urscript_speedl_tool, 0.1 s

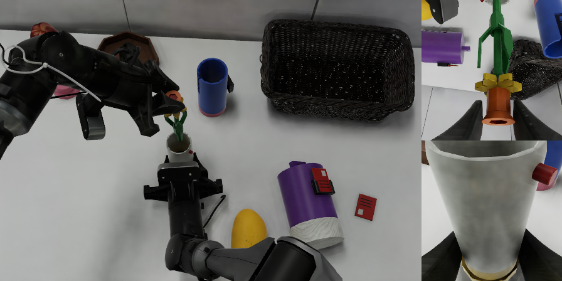R -56 918 371, -9 38 92, 99 0 10, 47. L -59 676 374, 62 76 19, -29 -1 96, 24. Camera 951, 0 91 41, 100 0 0

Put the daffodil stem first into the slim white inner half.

speedl(in_tool([0.000, 0.000, 0.000, 0.00, 0.00, 0.00]), a=5) # right
rq_move(159) # right
speedl(in_tool([0.061, 0.016, 0.071, -0.01, 0.07, 0.00]), a=5) # left
rq_move(220) # left
